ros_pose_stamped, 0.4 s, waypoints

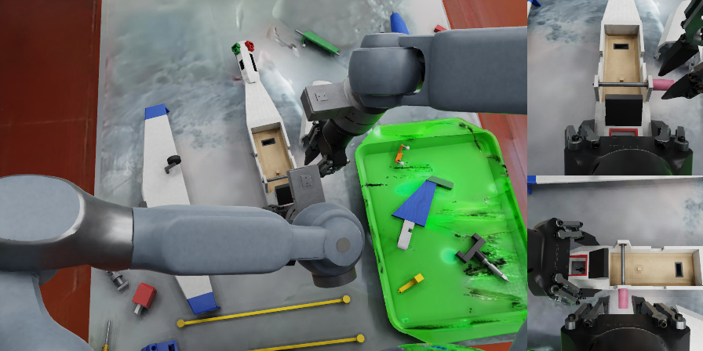R 427 -182 82, 4 26 -97, 99 -14 0, 30. L 399 -125 33, 50 -7 -86, -14 -99 0, 72. Camera 113 41 900, 38 -16 -91, -38 -92 0
right_pose: {position: {x: 0.4273, y: -0.1818, z: 0.0818}, orientation: {x: -0.748, y: -0.651, z: -0.100, w: 0.085}}
right_gripper: {position: 0.0300}
left_pose: {position: {x: 0.3987, y: -0.1253, z: 0.0332}, orientation: {x: 0.963, y: -0.069, z: 0.259, w: 0.018}}
left_gripper: {position: 0.0720}

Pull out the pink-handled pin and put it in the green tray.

right_pose: {position: {x: 0.4301, y: -0.1823, z: 0.0768}, orientation: {x: -0.749, y: -0.650, z: -0.100, w: 0.082}}
right_gripper: {position: 0.0000}
left_pose: {position: {x: 0.3983, y: -0.1254, z: 0.0332}, orientation: {x: 0.964, y: -0.067, z: 0.258, w: 0.017}}
left_gripper: {position: 0.0434}
